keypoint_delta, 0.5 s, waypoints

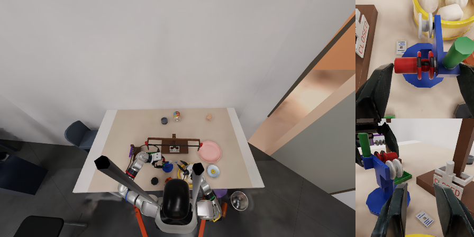R 12 945 350, -77 3 63, 63 -3 77, 28. L -105 941 354, 75 66 3, 3 2 -100, 63. Camera 1077, 0 78 63, 100 0 0

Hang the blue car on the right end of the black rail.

R489486480515469525531440516 L515501484539439596524434512
